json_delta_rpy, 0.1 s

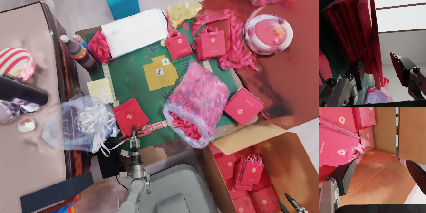R -89 -520 131, 73 -13 -67, 66 -12 74, 79. L 453 30 69, 96 -25 -12, 12 -3 99, 39. Camera 365 -84 859, 19 -7 -98, -34 -94 0

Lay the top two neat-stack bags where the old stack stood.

{"right": {"grip": 0.79}, "left": {"position": {"x": 0.3, "y": 0.2, "z": 0.5}, "grip": 0.13}}
